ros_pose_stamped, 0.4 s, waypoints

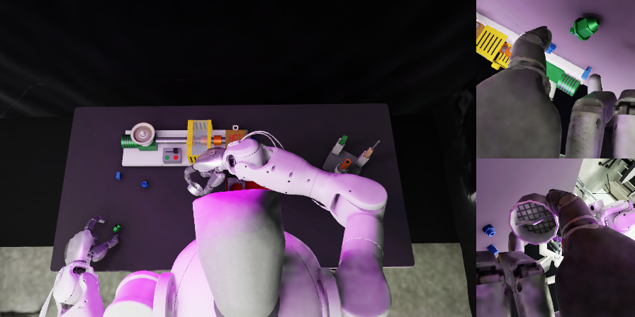R 350 133 128, -43 35 -83, -75 -65 12, 43, tips -52 -68 202, -51 -122 201, -28 -77 98, -6 -78 91, 12 -85 82. L 235 426 49, 46 -43 -78, 70 71 2, 61, tips -54 62 199, -53 134 199, -26 79 99, -6 81 93, 13 87 83. Camera 22 17 1262, 35 -1 -94, -3 -100 0
right_pose: {position: {x: 0.3500, y: 0.1334, z: 0.1281}, orientation: {x: -0.862, y: 0.415, z: 0.283, w: 0.067}}
right_gripper: {position: 0.0431}
right_thumb: {thumb_x: -0.0525, thumb_y: -0.0678, thumb_z: 0.2017}
right_index: {index_x: -0.0506, index_y: -0.1218, index_z: 0.2011}
right_middle: {middle_x: -0.0280, middle_y: -0.0772, middle_z: 0.0979}
right_ring: {ring_x: -0.0064, ring_y: -0.0776, ring_z: 0.0915}
right_little: {little_x: 0.0124, little_y: -0.0846, little_z: 0.0817}
left_pose: {position: {x: 0.2345, y: 0.4263, z: 0.0488}, orientation: {x: 0.359, y: 0.872, z: -0.117, w: 0.310}}
left_gripper: {position: 0.0606}
left_thumb: {thumb_x: -0.0538, thumb_y: 0.0624, thumb_z: 0.1986}
left_index: {index_x: -0.0534, index_y: 0.1339, index_z: 0.1989}
left_middle: {middle_x: -0.0263, middle_y: 0.0791, middle_z: 0.0989}
left_ring: {ring_x: -0.0061, ring_y: 0.0814, ring_z: 0.0933}
left_little: {little_x: 0.0128, little_y: 0.0865, little_z: 0.0830}

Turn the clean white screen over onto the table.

right_pose: {position: {x: 0.3552, y: 0.1350, z: 0.0500}, orientation: {x: -0.938, y: 0.344, z: -0.012, w: -0.046}}
right_gripper: {position: 0.0256}
left_pose: {position: {x: 0.2346, y: 0.4263, z: 0.0488}, orientation: {x: 0.359, y: 0.873, z: -0.117, w: 0.310}}
left_gripper: {position: 0.0632}
left_thumb: {thumb_x: -0.0535, thumb_y: 0.0632, thumb_z: 0.1985}
left_middle: {middle_x: -0.0262, middle_y: 0.0791, middle_z: 0.0990}
left_ring: {ring_x: -0.0060, ring_y: 0.0814, ring_z: 0.0933}
